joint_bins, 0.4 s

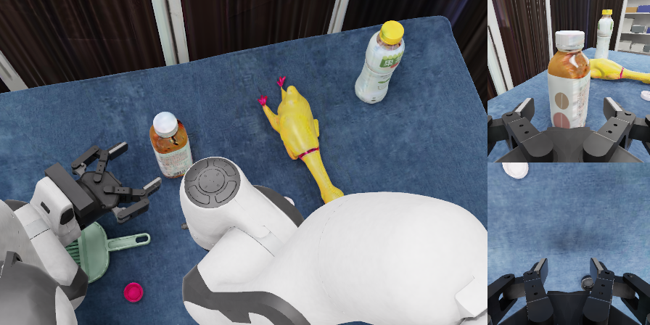R joints 8 13 23 -143 -11 155 84, 394 4 67, 0 0 -100, -100 -3 0, 53. L joints -10 27 16 -137 -116 107 115, 556 125 103, 55 -79 -26, -82 -57 1, 85. Camera 153 3 1038, 37 -6 -93, -15 -99 0

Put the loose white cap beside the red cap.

112 129 120 130 131 128 102 160 128 128 128 128 128 128 128 255
